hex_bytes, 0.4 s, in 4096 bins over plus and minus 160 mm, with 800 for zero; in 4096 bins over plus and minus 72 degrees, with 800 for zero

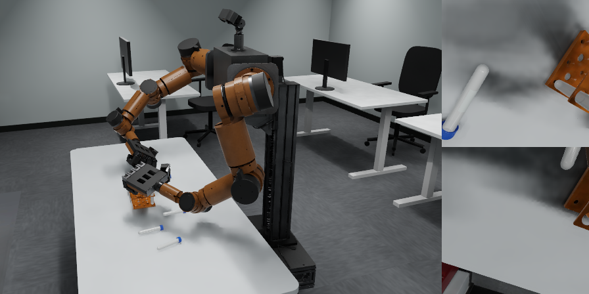R -390 830 1813, -33 93 -14, 5 17 98, 51, tips -93 -73 150, -114 -134 144, -80 -143 149, -37 -90 43, -19 -109 35. L -317 789 1654, 8 82 56, -100 7 5, 20, tips -95 80 143, -92 109 144, -58 111 138, -37 91 43, -18 109 35. Base. Head 0 60. Camera 886, 0 34 94, 100 0 0

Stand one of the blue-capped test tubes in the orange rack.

800800800800800800AB780080080080080080080080080080080080080080080082180B832800800800C4F8007E98197D884E84E76E8E986F800800800800800800800800800800800
